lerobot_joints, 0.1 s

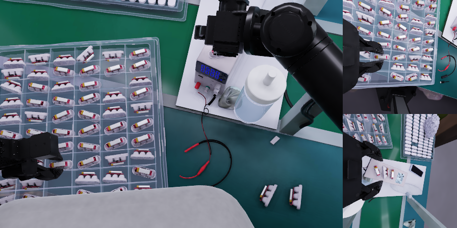R joints -65 -25 63 -81 -118 42 -75, 581 -79 195, 47 -4 -88, 2 -100 5, 74. L joints 26 71 -13 -130 11 43 -34, 246 282 26, 11 -31 -94, -95 -30 -1, 22. Camera 150 -26 891, 31 5 -95, 16 -99 0
{"right_j1.pos": -64.5, "right_j2.pos": -24.5, "right_j3.pos": 63.3, "right_j4.pos": -81.3, "right_j5.pos": -118.3, "right_j6.pos": 42.1, "right_j7.pos": -74.6, "right_grip.pos": 80, "left_j1.pos": 26.3, "left_j2.pos": 71.3, "left_j3.pos": -13.1, "left_j4.pos": -129.8, "left_j5.pos": 10.9, "left_j6.pos": 43.2, "left_j7.pos": -33.9, "left_grip.pos": 24}

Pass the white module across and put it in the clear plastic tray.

{"right_j1.pos": -65.3, "right_j2.pos": -23.5, "right_j3.pos": 63.4, "right_j4.pos": -78.9, "right_j5.pos": -119.0, "right_j6.pos": 42.6, "right_j7.pos": -74.6, "right_grip.pos": 80, "left_j1.pos": 25.7, "left_j2.pos": 71.0, "left_j3.pos": -13.8, "left_j4.pos": -129.3, "left_j5.pos": 10.5, "left_j6.pos": 43.0, "left_j7.pos": -34.2, "left_grip.pos": 0}
